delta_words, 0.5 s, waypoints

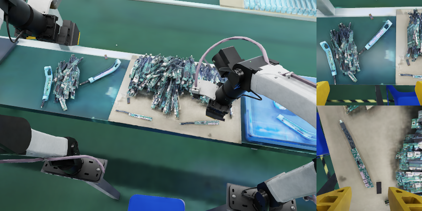R 184 605 355, -19 97 15, 35 -8 94, 39. L -289 390 458, 6 86 50, 99 3 -17, 94. Camera 718, 0 86 51, 100 0 0

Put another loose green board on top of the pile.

R left 16 down 62 near 14 tipaway 3 ccw 20 tipleft 1 open 1 L right 0
